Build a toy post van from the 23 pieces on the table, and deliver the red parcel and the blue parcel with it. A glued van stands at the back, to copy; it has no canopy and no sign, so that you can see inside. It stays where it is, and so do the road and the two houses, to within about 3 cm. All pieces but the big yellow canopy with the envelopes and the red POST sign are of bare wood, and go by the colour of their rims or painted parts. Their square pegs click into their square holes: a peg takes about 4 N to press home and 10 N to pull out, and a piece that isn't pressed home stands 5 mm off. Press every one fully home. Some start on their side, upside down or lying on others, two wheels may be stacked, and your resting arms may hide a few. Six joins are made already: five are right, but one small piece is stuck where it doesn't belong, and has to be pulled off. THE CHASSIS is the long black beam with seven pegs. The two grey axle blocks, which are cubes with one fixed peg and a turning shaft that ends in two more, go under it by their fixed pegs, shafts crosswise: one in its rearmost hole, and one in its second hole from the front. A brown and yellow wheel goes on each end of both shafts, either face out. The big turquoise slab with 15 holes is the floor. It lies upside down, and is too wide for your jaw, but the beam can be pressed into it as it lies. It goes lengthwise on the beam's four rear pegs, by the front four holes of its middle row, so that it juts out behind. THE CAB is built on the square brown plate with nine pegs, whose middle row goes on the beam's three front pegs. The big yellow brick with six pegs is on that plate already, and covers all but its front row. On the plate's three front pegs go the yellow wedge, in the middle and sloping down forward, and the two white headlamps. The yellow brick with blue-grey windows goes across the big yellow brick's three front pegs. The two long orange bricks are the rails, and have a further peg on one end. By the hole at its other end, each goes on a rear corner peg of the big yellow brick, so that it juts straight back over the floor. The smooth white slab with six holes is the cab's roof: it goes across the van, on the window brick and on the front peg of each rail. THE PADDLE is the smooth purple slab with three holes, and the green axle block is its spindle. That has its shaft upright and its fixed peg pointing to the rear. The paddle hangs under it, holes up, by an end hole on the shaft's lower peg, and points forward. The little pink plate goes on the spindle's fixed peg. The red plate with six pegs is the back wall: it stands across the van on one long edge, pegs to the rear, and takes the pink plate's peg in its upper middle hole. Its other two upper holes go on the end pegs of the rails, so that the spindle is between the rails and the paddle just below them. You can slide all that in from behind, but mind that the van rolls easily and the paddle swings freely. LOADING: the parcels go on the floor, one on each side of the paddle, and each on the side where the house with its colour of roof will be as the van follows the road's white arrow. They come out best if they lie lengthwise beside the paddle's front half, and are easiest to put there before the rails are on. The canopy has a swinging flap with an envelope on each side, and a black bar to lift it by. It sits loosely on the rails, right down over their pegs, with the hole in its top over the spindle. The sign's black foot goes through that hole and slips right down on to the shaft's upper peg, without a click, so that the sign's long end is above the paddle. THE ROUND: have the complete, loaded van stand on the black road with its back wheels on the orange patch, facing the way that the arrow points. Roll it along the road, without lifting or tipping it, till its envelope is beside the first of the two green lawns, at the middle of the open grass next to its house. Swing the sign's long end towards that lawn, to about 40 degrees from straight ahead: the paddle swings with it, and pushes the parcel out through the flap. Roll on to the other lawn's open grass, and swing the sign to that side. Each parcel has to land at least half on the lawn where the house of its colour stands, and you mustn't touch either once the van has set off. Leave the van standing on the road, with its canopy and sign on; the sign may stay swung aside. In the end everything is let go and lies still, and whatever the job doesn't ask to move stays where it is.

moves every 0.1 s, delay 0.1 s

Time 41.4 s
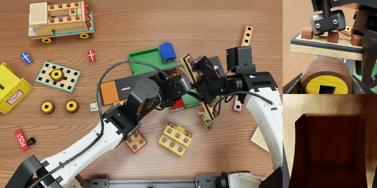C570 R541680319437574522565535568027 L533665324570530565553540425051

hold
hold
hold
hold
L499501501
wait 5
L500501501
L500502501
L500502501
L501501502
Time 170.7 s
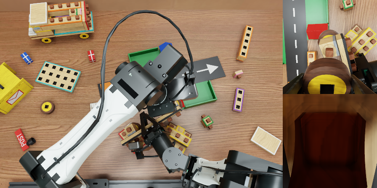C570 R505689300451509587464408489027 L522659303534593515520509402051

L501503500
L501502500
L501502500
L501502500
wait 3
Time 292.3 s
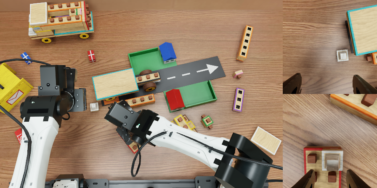C570 R493708293483596521578500563038 L448683314499591542600500503060

R501508503
R501508503
R501508503
R502509504
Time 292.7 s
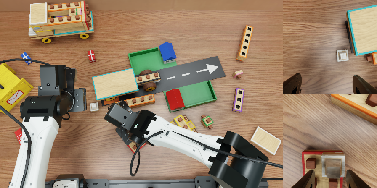C570 R492711294483596521578500563038 L448683314499591542600500503060

R502507503
R503504503
R503502503
R503501503
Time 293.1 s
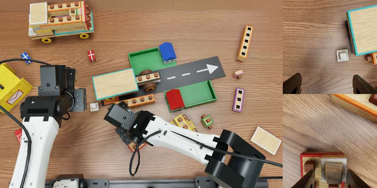C570 R492712294484596521578500563038 L448683314499591542600500503060

R503501503
R503501503
R502500502
hold
hold
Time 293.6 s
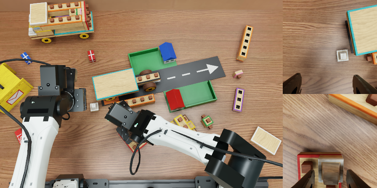C570 R493712294484597521578499563038 L448683314499591542600500503060

R499500498
R497500495
R497500494
R497500495
R498500496
R498500496500500500462
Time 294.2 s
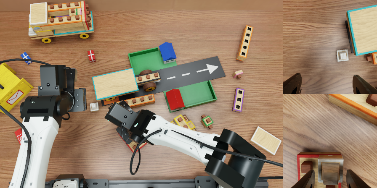C570 R493712294484597521577499563038 L448683314499591542600500503060

R498500496500500500462
R498500496500500500485
R498500496500500500484
R498500496500500500484
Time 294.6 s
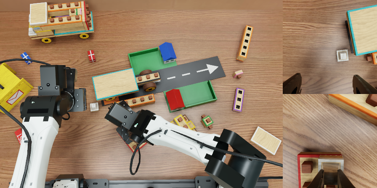C570 R493712294484596521578499563017 L448683314499591542600500503060

R498500497
R498500497
R498500496
R498500497
R498500497
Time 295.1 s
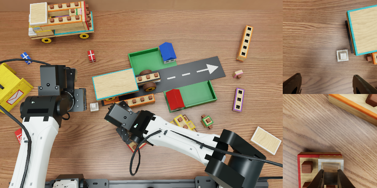C570 R493712294484596522578498563017 L448683314499591542600500503060

R498500497
R498500497
R498500497
R499500497
R499500497
R499500497
R499500497
R499500498
R499500498
R499500498
R499500498
R499500498
hold
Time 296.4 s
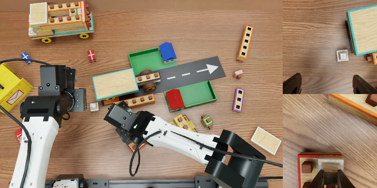C570 R492712294485596522578498563017 L448683314499591542600500503060

hold
hold
R500493499 L507498499505497492500
R500486499499500501490 L514496498510494485500
R504474501497506509490 L526494494516490472519
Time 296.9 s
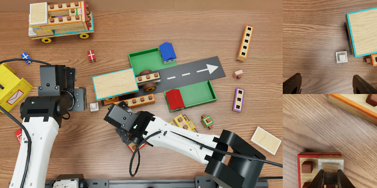C570 R493712294485597521578498563017 L450682315502588547600496504060

R508464504496512516490 L535493491518488462518
R516456509494522528490 L542493489516490454509
R523454517492531537490 L546494487512494450500
R528456517489535542490 L548495486508500447500
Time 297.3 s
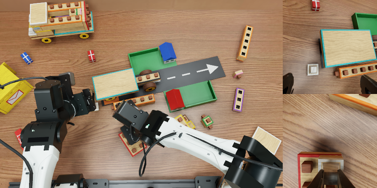C570 R497703294466592519585521549017 L459678315526567569590457508078

R530459513487534544490 L550494484505504446500
R531459510486530546490 L550495483500510447500
R532459509485527547490 L550495481496515449500
R533457509486522548490 L546497480492519455500
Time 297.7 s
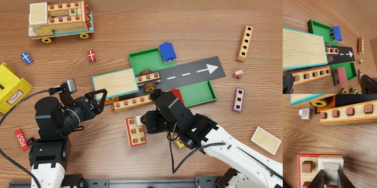C570 R507691299433569529574565516017 L473673314557534575558419493078

R535456508487518548490 L543500479488521460500
R537454507489512547490 L539503480486523466500
R538453505490507545490 L537505480484524471500
R533460501492501537490 L534507480483524476500
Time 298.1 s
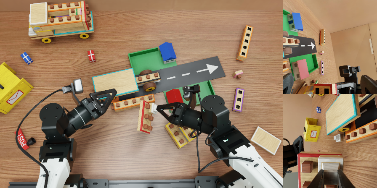C570 R520677305414529542533594503017 L484669312578509561524404484078

R527468497492497528490 L533506480483525480500
R515481494493496517490 L533506481482526483500
R508491495494497509490 L533506481481528485500
R504497498496499504490 L536504482481530489500
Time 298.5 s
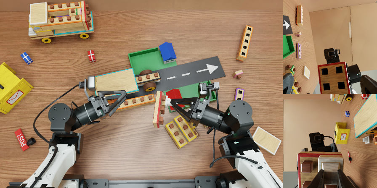C570 R526670304408510538510599497017 L494667309592496539501401486078

R505496502 L539501484480531492500
R506495504502503501490 L533496490486523495500
R507495505503504501490 L526496494489515498500
R505496504502503500490 L515498496493508499500
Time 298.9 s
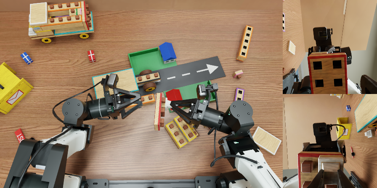C570 R526669304408509538508600496017 L505668305599493515493400502078

R503497503 L508497498497504499500
R502497502 L503499500
R502498502 L502498500
R501498502 L502498500
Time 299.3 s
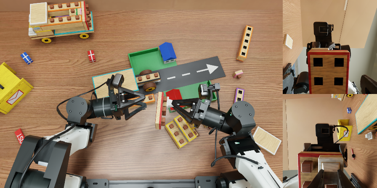C570 R527669304408509539508600496017 L507668305599493513492400505078

R501499502 L502498500
R500498502 L502498499
R500498501
R500498501
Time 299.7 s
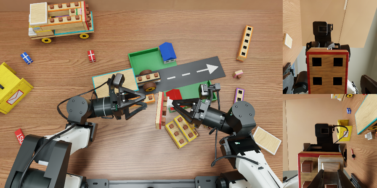C570 R527669304408509539508600495017 L507668305599493512492400505078

R500497501
R500497501
R500497501
R500497501
R500497501
R500497501 L505500498499498500500
R500498501 L510500495498497499500
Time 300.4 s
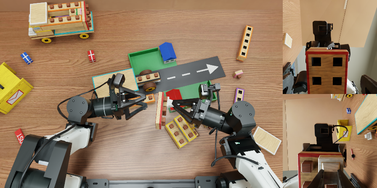C570 R527669304408509539509600496017 L508668305599493511492400506078

L515499497499496499500
L514498501500495499500
L512500504501495499500
L510498506502495499500
